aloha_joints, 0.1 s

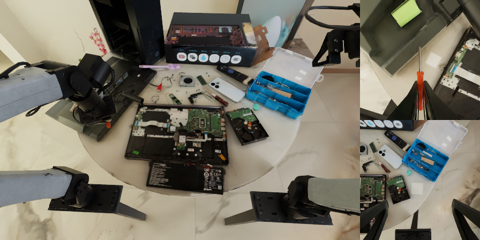R joints -13 76 98 -83 -6 -11, 273 -356 307, 48 0 -88, -1 -100 0, 98. L joints -15 71 49 -56 -10 -38, 235 278 100, 25 12 -96, 41 -91 -1, 9. Camera -77 -2 556, 57 5 -82, 5 -100 -3
[-0.263, 1.242, 0.862, -0.978, -0.175, -0.658, 0.09, -0.230, 1.329, 1.703, -1.454, -0.103, -0.195, 1.00]

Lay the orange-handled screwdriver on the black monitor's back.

[-0.122, 1.272, 0.907, -0.954, -0.087, -0.298, 0.00, -0.230, 1.329, 1.703, -1.454, -0.103, -0.195, 1.00]
